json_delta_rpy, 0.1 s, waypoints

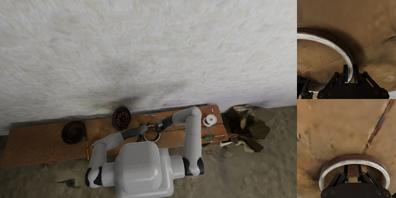R 295 -118 20, -3 9 -100, -93 -37 0, 17. L 302 -1 21, 12 -4 -99, 42 91 1, 11. Camera 43 -36 1393, 39 -3 -92, -10 -100 -1

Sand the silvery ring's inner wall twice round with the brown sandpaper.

{"right": {"position": {"x": -0.4, "y": -0.7, "z": 0.7}, "rotation": {"roll": -0.4, "pitch": 0.0, "yaw": -0.5}, "grip": 0.00}, "left": {"position": {"x": -13.7, "y": 10.3, "z": -0.2}, "rotation": {"roll": 0.3, "pitch": -0.5, "yaw": 14.5}, "grip": 0.00}}
